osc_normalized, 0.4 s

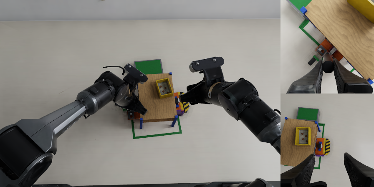R 297 -184 206, 48 9 -87, 21 -98 1, 59. L 306 32 102, 21 -16 -97, -63 -78 -1, 22. Camera 3 3 850, 41 -1 -91, -2 -100 0

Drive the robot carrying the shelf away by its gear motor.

[0.000, 0.000, 0.000, 0.000, 0.000, 0.000, -0.19, -0.001, -0.001, 0.000, -0.004, -0.003, 0.002, 1.00]
